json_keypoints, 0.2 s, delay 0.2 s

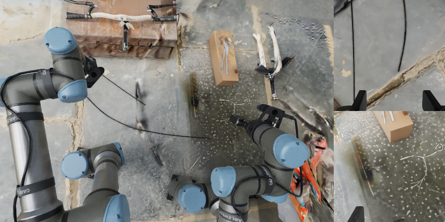R 372 -336 417, 46 -3 -89, -2 -100 2, 88. L 353 326 321, 0 0 -100, -95 30 0, 64. Camera 131 43 1131, 24 -9 -97, 28 -95 16
{"right": {"points": [316.6, -333.2, 524.1, 372.4, -282.4, 416.4, 370.6, -390.0, 418.5]}, "left": {"points": [353.4, 326.2, 440.7, 312.7, 338.8, 320.9, 393.3, 313.6, 320.6]}}

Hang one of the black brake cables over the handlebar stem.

{"left": {"points": [348.6, 324.4, 430.3, 307.8, 338.2, 310.5, 388.2, 311.4, 310.0]}}
